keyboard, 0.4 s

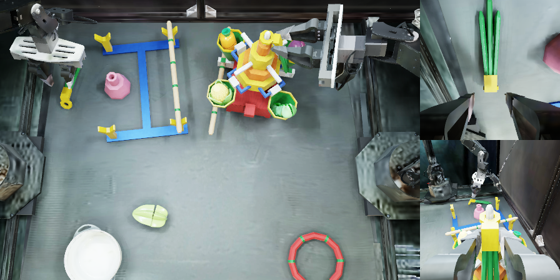R 133 649 364, -93 31 19, 20 1 98, 19. L -351 838 363, -4 96 -26, 99 0 -13, 37. Camera 908, 0 97 26, 100 0 0

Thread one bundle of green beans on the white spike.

R> f7 x19 L> x1
